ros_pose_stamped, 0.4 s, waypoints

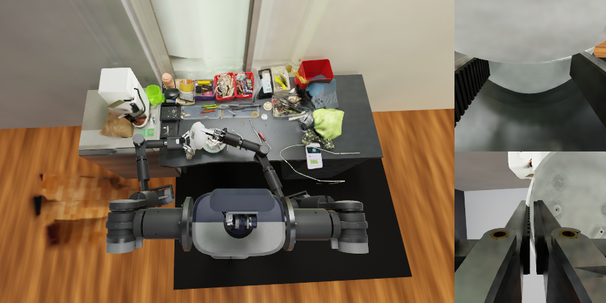R 474 154 209, 27 95 15, -2 16 -99, 3. L 467 187 57, 13 -97 -21, -99 -14 0, 64. Camera -16 36 1355, 31 0 -95, 0 -100 1
right_pose: {position: {x: 0.4737, y: 0.1544, z: 0.2086}, orientation: {x: -0.641, y: 0.111, z: -0.079, w: 0.755}}
right_gripper: {position: 0.0031}
left_pose: {position: {x: 0.4667, y: 0.1870, z: 0.0570}, orientation: {x: 0.587, y: -0.509, z: 0.474, w: 0.415}}
left_gripper: {position: 0.0645}

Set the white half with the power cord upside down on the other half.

right_pose: {position: {x: 0.4710, y: 0.1502, z: 0.1893}, orientation: {x: -0.648, y: 0.109, z: -0.080, w: 0.750}}
right_gripper: {position: 0.0008}
left_pose: {position: {x: 0.4673, y: 0.1859, z: 0.0568}, orientation: {x: 0.587, y: -0.511, z: 0.473, w: 0.414}}
left_gripper: {position: 0.0632}
